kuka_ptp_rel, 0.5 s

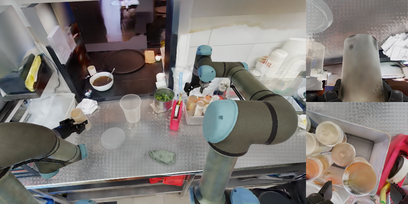R joints 82 -73 89 -106 -90 -20, 613 -260 210, 0 0 -100, -23 97 1, 88. L joints 110 -69 140 -217 -132 24, 484 441 177, 81 -40 -42, 44 90 0, 61. Camera -93 33 951, 66 -2 -75, -6 -100 -2

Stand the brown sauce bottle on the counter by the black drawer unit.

R: PTP_REL {A1 0.08, A2 0.24, A3 1.06, A4 -1.40, A5 0.06, A6 0.11}
L: PTP_REL {A1 0.38, A2 9.44, A3 -0.63, A4 -8.40, A5 -0.44, A6 0.45}
L: GRIP(21.3)
